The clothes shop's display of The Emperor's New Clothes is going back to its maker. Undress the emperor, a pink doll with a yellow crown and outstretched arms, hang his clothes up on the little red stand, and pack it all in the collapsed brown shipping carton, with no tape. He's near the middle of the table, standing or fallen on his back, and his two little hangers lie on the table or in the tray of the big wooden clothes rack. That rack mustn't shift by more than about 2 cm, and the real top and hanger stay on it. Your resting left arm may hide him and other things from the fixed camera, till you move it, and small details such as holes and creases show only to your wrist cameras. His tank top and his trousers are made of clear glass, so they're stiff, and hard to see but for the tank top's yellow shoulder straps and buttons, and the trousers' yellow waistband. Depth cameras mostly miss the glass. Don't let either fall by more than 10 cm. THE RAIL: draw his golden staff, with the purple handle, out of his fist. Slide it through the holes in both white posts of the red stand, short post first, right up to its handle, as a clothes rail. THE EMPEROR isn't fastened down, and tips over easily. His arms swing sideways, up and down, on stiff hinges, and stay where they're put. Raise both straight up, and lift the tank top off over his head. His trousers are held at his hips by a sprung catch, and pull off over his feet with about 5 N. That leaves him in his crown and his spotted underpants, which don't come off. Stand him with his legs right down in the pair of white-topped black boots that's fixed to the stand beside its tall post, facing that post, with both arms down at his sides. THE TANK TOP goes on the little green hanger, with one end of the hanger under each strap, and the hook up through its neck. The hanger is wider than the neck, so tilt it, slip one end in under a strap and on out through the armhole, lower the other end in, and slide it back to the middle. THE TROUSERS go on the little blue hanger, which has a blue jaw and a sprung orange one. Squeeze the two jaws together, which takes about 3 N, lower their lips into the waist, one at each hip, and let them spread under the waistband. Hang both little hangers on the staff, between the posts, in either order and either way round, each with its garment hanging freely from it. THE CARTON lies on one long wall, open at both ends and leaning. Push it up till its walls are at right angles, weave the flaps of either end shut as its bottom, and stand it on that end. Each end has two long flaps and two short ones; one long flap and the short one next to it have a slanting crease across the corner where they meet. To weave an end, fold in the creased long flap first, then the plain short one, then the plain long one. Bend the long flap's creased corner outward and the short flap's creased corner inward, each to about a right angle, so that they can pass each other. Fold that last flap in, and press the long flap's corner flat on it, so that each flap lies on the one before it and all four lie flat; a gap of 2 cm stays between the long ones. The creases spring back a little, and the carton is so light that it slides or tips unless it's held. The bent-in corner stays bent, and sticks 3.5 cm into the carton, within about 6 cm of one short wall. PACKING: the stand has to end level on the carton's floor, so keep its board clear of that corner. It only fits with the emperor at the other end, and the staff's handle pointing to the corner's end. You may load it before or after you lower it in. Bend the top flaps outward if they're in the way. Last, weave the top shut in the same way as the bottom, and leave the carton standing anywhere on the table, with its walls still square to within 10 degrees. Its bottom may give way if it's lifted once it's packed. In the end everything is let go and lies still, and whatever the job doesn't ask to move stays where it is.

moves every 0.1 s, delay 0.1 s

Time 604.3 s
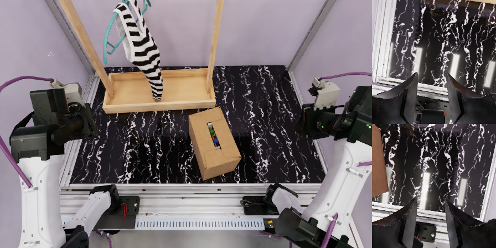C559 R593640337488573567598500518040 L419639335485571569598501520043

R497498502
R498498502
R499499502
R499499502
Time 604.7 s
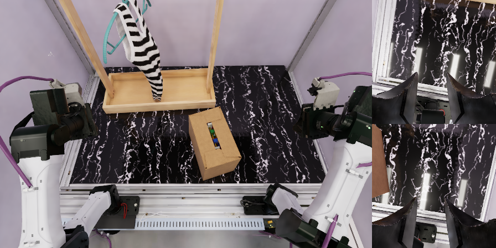C559 R593640338488573568598500518040 L419639335485571569598501520043

R499499502
R499499502
R499499502
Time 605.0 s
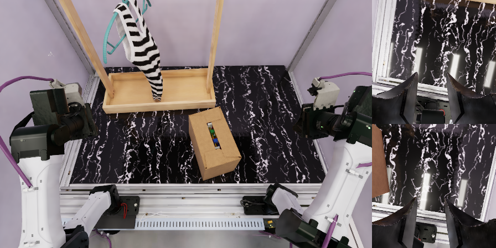C559 R593640338488572568598500518040 L419639335485571569598501520043

done
